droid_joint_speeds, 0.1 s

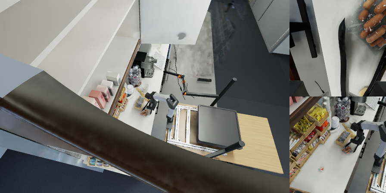R joints -24 91 62 -64 0 -107, 226 -149 267, -6 2 -100, 99 -13 -6, 36. Camera 156 680 1719, 12 -53 -84, -98 -22 0

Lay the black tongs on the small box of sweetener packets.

[-0.04, 0.06, -0.24, 0.34, 0.00, -0.08, 0.52]
